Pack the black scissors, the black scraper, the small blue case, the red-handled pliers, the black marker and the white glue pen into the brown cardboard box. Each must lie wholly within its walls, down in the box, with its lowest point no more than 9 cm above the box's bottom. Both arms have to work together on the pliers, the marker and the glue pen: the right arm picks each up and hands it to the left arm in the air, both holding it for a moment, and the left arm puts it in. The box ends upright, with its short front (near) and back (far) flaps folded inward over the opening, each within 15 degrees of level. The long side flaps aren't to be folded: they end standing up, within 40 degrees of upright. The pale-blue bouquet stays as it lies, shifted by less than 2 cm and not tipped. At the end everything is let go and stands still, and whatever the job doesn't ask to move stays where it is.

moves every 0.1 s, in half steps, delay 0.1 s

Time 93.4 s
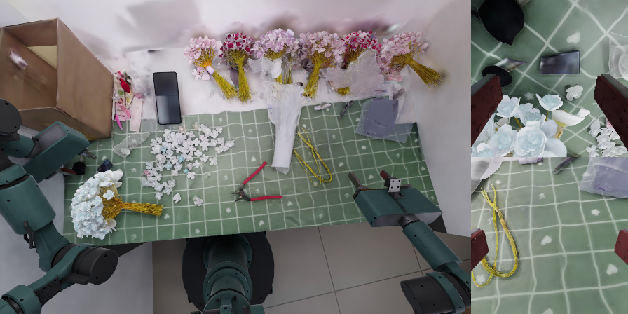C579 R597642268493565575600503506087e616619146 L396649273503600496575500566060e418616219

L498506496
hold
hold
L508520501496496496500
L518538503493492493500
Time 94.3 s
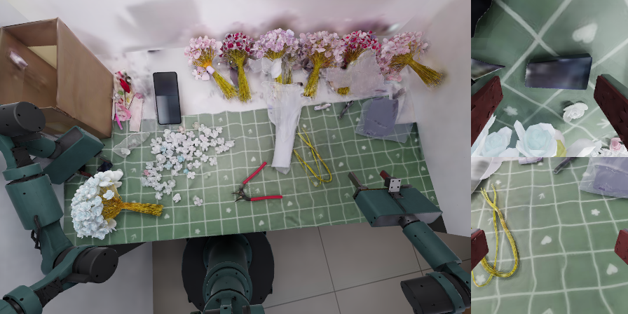C579 R597642268493565575600503506087e616619146 L400663273512599488569501573060e419617218

L504522500
L502512498
L500504500
L500500500
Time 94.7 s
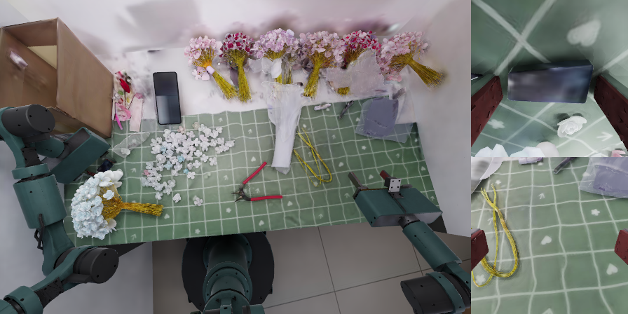C579 R597642268493565575600503506087e616619146 L401666273513598487569500573060e419617218

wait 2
L500500500500498502495
L500500500500498500495
L500502498500500500489
L500500500500500500489
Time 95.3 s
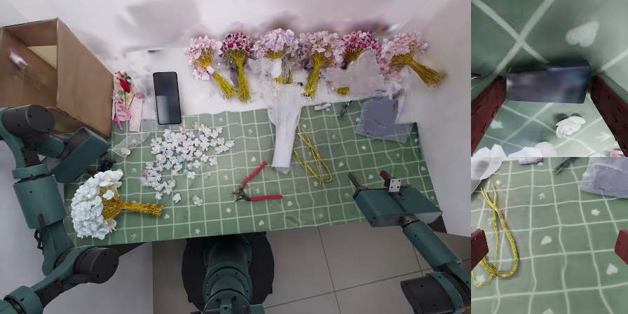C579 R597642268493565575600503506087e616619146 L402666273513598488568500573051e419617218

L500500500500500500489
L500500500500500500495
L500500500500500500495
L500500500500500500495
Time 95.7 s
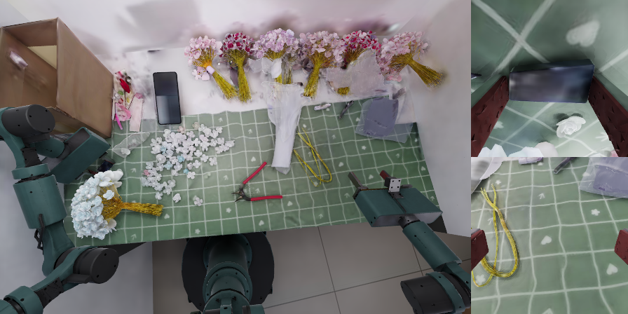C579 R597642268493565575600503506087e616619146 L402666273513598488568500573050e419617218

L500500500500500500505
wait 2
L492476501504504504500
L482452505509508509500
L483430513515514513500
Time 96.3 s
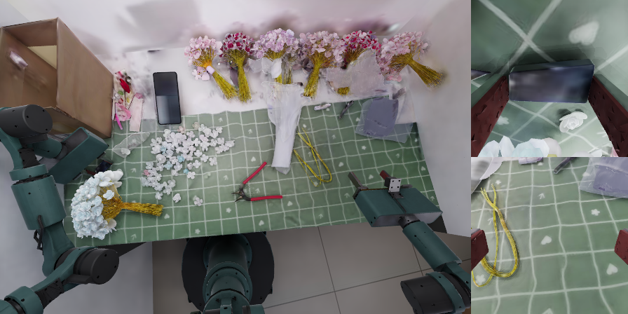C579 R597642268493565575600503506087e616619146 L400662274510599491570499571050e419617218

L486414519519520518500
L501402518515508511500
L515392513510494503500
L540396523512480499500
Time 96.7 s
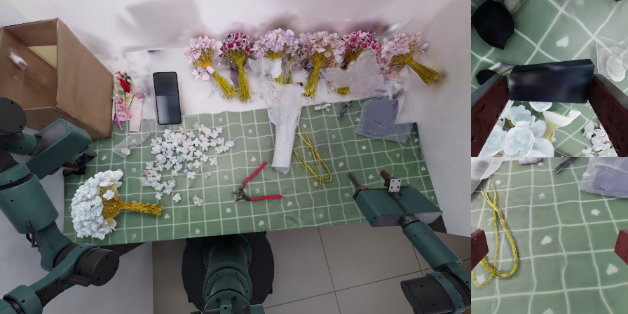C579 R597642268493565575600503506087e616619146 L399641277501600500575499567050e422613222

L562404531516468499500
L570408534518466497500
L569410536518466497500
L555408545518462497500
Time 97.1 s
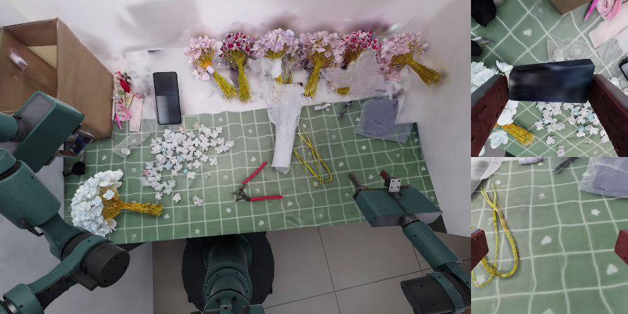C579 R597642268493565575600503506087e616619146 L413621284500599514554488583050e432602229

L542404556518458495500
L510412573517460493500
L481422583513462493500
L451438586508466495500
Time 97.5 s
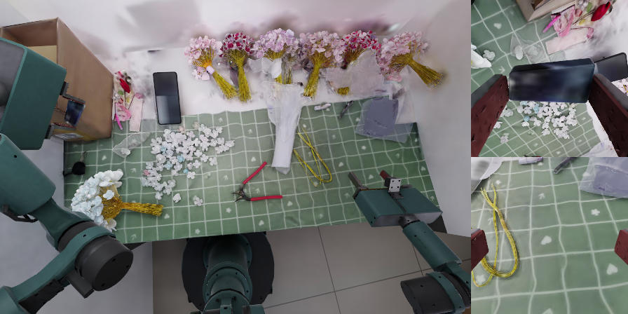C579 R597642268493565575600503506087e616619146 L416603298498597524524477594050e436588237

L433452587506470495500
L423462584504472494500
L419468582502474494500
L421492578502476494500
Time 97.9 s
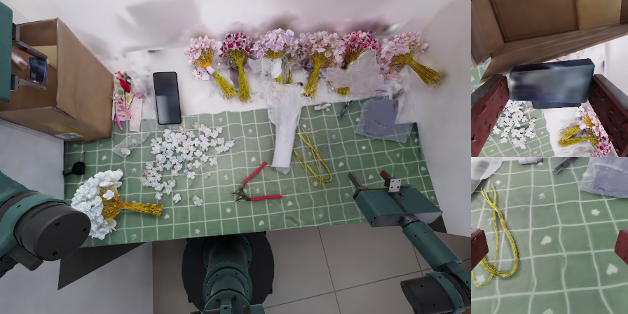C579 R597642268493565575600503506087e616619146 L400596317497597525502475597050e425576247

L428516574504480494500
L445558554502486496500
L463590537500492498500e454536496
L478608522e465556487
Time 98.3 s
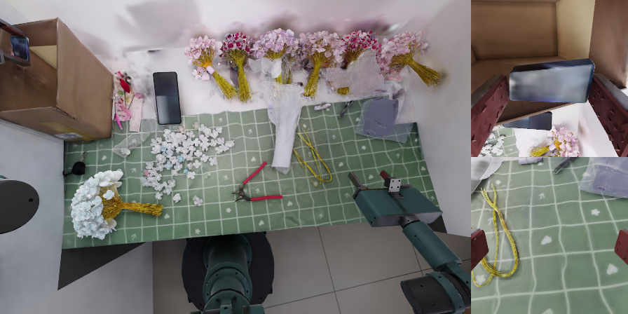C579 R597642268493565575600503506087e616619146 L389607330497596527490473596050e414573250

L485616511
L489618509
L491616509
L497616508
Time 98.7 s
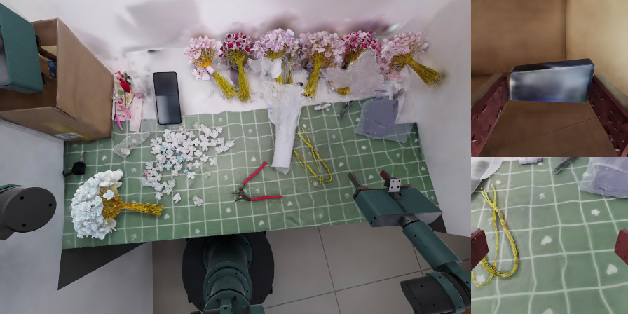C579 R597642268493565575600503506087e616619146 L386632333497596527490473596050e410584246

L503616508
L511604507
L515592507
L511566509
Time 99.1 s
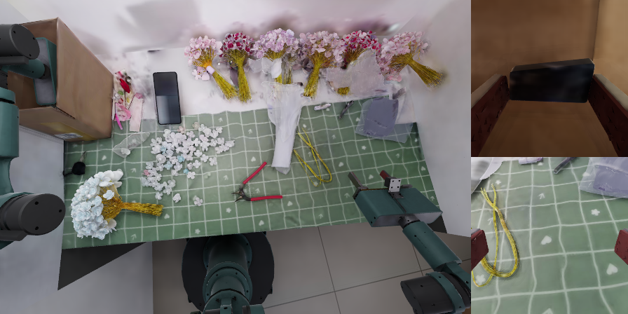C579 R597642268493565575600503506087e616619146 L389655334497596527490473596050e408589244

L501544508
L499526508
L497512508
L500504504
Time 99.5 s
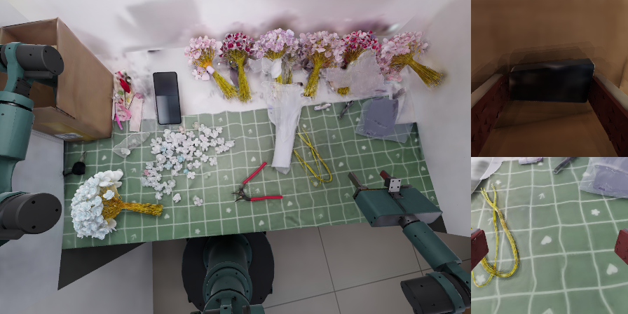C579 R597642268493565575600503506087e616619146 L389663335497596526490474596050e406589244

hold
hold
hold
hold
L498500500500500500527
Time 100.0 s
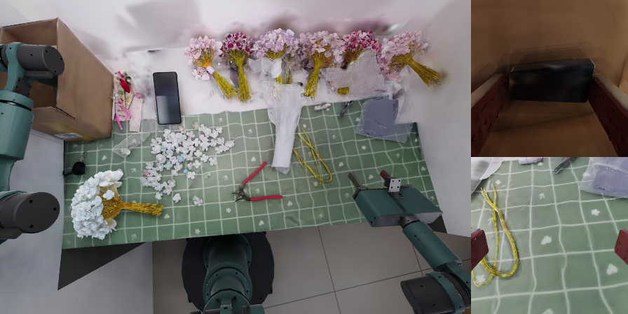C579 R597642268493565575600503506087e616619146 L389663335497596526490474596050e406589245

L500500500500500500527
L500500500500500500514
hold
hold
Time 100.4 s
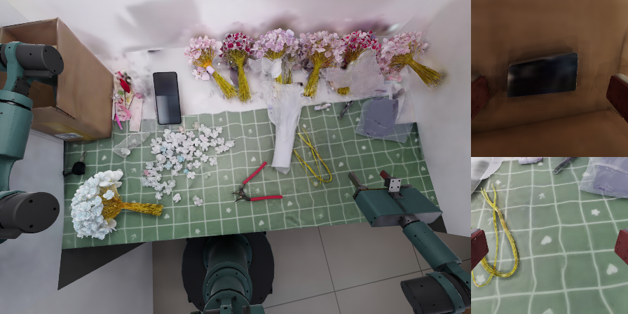C579 R597642268493565575600503506087e616619146 L389662336497596527490473596077e406589245

hold
L498474498
L494450496
L492420495
L491396489
L493386485
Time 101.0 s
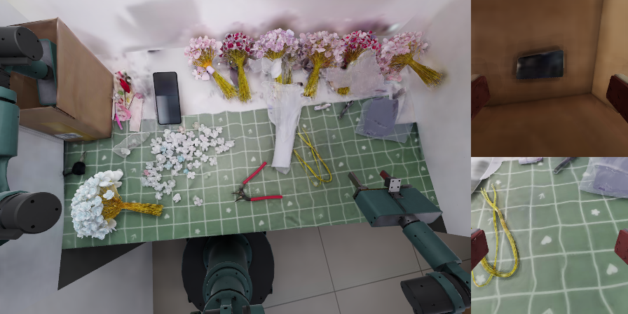C579 R597642268493565575600503506087e616619146 L387646334497596526490473596077e408587245

L498386478
L502386474
L502388470
L505388466
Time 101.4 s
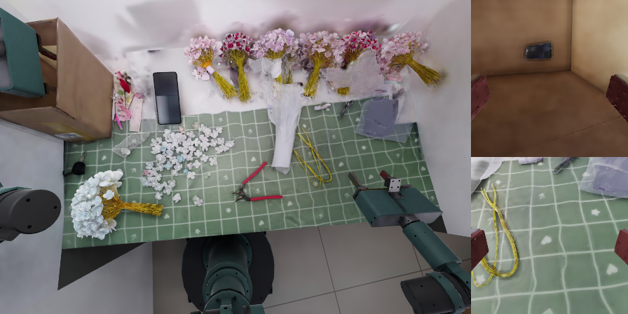C579 R597642268493565575600503506087e616619146 L387621328497596526490473596077e412583247

L507386466
L524404456502502500500e510484505
L537420443500504502500e520500500
L558464428498510506500
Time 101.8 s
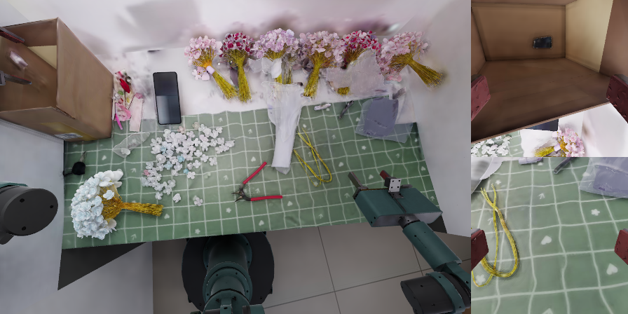C579 R597642268493565575600503506087e616619146 L391599318497596527491473596077e417580247

L575498422500512506500
L581530420498512506500
L579544422496514506500
L559562416492516505500
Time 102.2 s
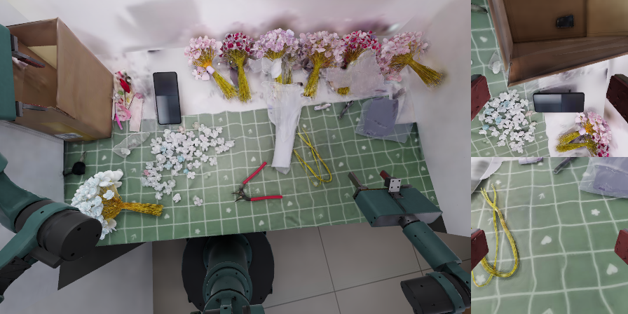C579 R597642268493565575600503506087e616619146 L408602301495596526502474597077e428590240

L541570411492518505500
L505580414488520505500
L474586420484520505500
L447582432482518505500
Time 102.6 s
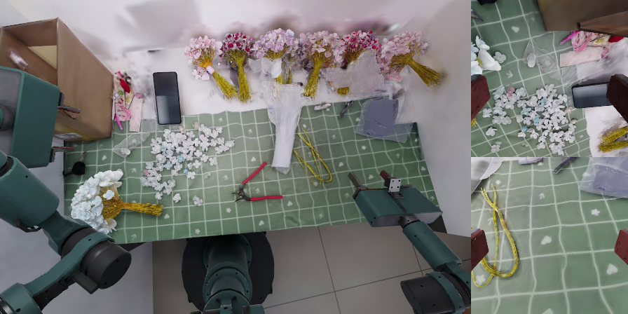C579 R597642268493565575600503506087e616619146 L410618283494598519518483597077e430604228

L431578440480516504500
L424578446482514505500
L426578448484516505500
L442582449488510503500e474544448
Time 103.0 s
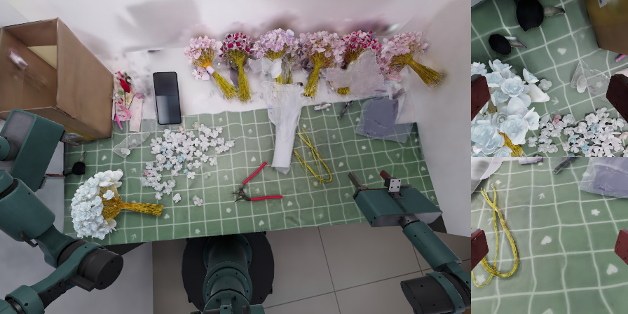C579 R597642268493565575600503506087e616619146 L395635271492600505531497595077e421616219

L456586452494506502500e489542437
L475568464
L486548475
L495524490
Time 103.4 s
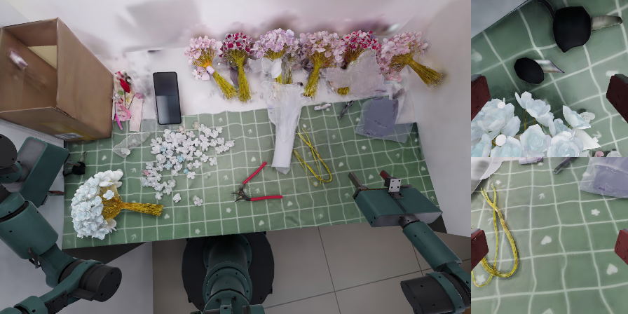C579 R597642268493565575600503506087e616619146 L388650263492600503534500594077e418623210

L500508496
L500500500
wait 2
L502520496496498494500
L505538492495498488500
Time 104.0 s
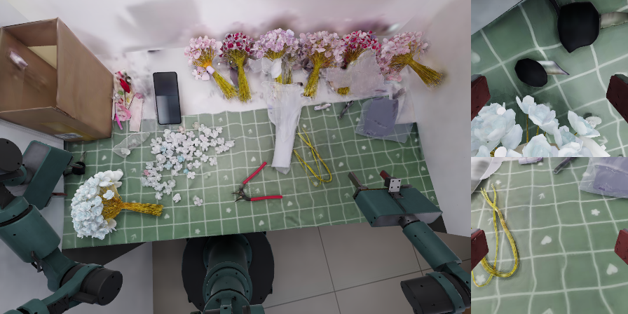C579 R597642268493565575600503506087e616619146 L388652262494600502533500594077e418624207

L505550488493500481500
L507560487492498479500
L505550492495498488500
L502536498
